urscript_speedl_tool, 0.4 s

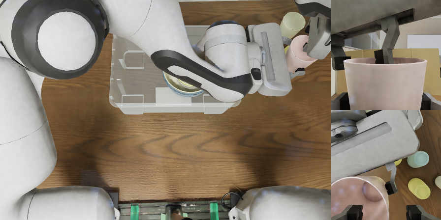R 366 593 393, -4 99 -12, 31 13 94, 49. L 352 639 361, 100 0 4, 4 0 -100, 68. Camera 891, 1 95 32, 100 -1 0

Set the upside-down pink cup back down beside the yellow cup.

speedl(in_tool([0.008, -0.051, -0.097, -0.16, -0.04, -0.44]), a=5) # right
rq_move(1) # right
speedl(in_tool([0.000, 0.001, 0.000, 0.00, 0.00, 0.95]), a=5) # left
rq_move(49) # left
